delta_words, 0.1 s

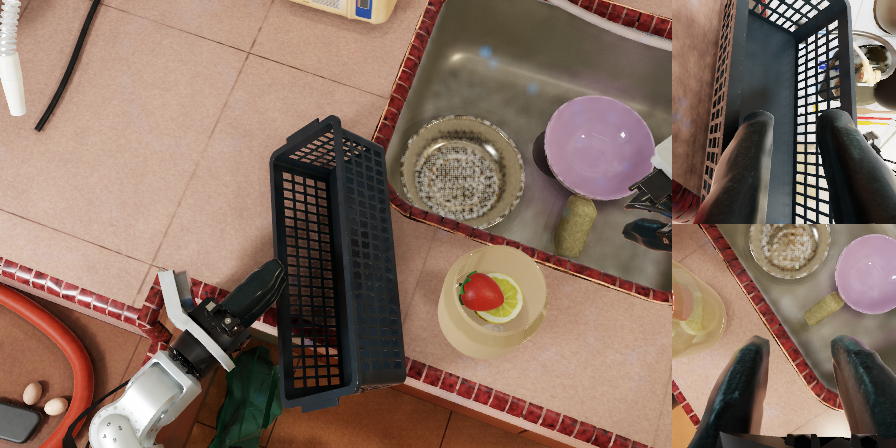R 306 748 259, -29 87 39, 82 1 58, 32. L -66 847 227, 69 2 72, 1 -100 3, 23. Camera 922, 0 95 32, 100 0 0

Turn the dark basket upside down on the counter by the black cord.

R right 0 L right 2 near 1 tipaway 1 tipright 1 open 1
